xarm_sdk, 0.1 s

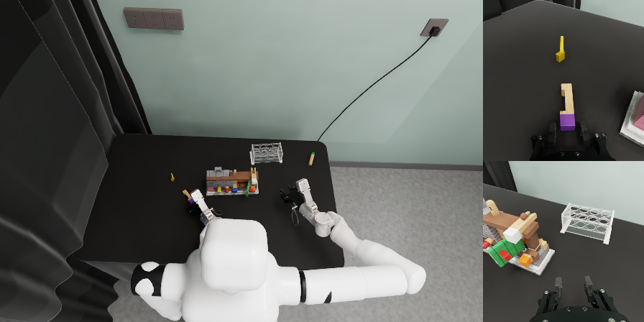R 453 -229 142, 78 46 -42, 50 -86 0, 32. L 418 206 24, 66 56 -50, 65 -76 0, 35. Camera -137 -11 1309, 53 0 -85, 3 -100 3
right.set_servo_cartesian([453.1, -228.9, 141.5, 180.0, -65.2, 30.2])
right.set_gripper_position(388)
left.set_servo_cartesian([418.2, 206.2, 24.1, 180.0, -59.8, 40.2])
left.set_gripper_position(419)

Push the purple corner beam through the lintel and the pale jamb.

right.set_gripper_position(395)
left.set_servo_cartesian([425.0, 212.0, 20.3, 179.7, -59.9, 40.6])
left.set_gripper_position(430)
